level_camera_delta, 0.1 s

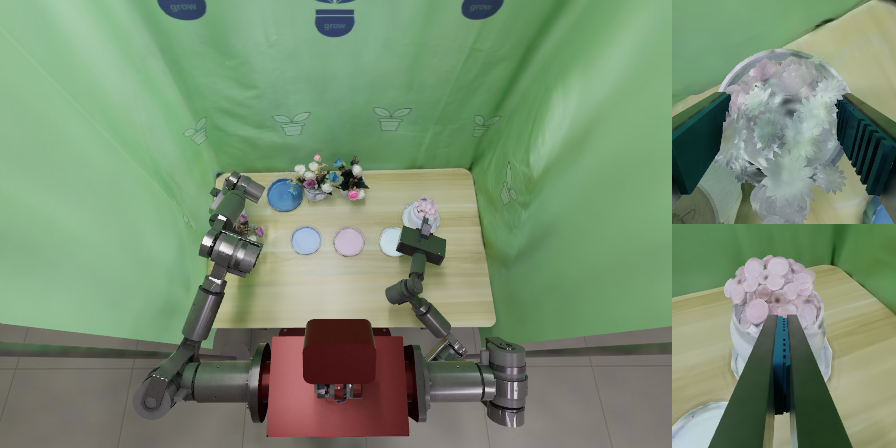R 317 1115 448, 29 47 83, 94 1 -33, 0. L -384 1138 521, -36 92 17, 44 1 90, 58. Camera 1246, 1 93 37, 100 -1 0

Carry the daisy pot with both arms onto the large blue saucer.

R500500500 L512500498500508500459
